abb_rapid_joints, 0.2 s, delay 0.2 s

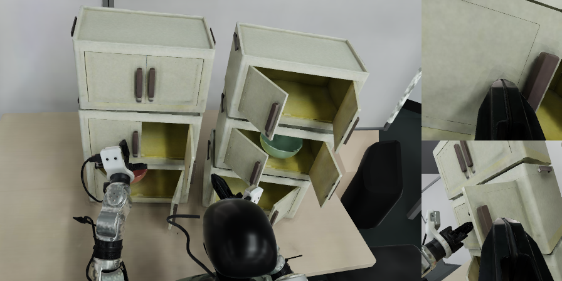R joints -24 -24 18 -44 51 12 -18, 293 -16 296, 74 50 44, 65 -70 -29, 0. L joints -42 32 12 -11 -48 32 15, 427 205 285, 98 -3 21, -9 -96 27, 0. Camera -283 169 929, 73 -20 -65, -13 -98 15
T_ROB_R: MoveAbsJ [-24.3,-24.4,18.3,-44.1,50.8,12.1,-17.8], vmax, fine, tool0;
T_ROB_R: g_MoveTo 0.0;
T_ROB_L: MoveAbsJ [-42.1,31.8,11.6,-11.0,-47.9,31.9,14.9], vmax, fine, tool0;
T_ROB_L: g_MoveTo 0.0;

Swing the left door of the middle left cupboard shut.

T_ROB_R: MoveAbsJ [-23.5,-24.6,18.3,-44.8,50.4,12.0,-17.8], vmax, fine, tool0;
T_ROB_L: MoveAbsJ [-41.8,31.8,11.2,-11.4,-48.0,32.3,15.5], vmax, fine, tool0;
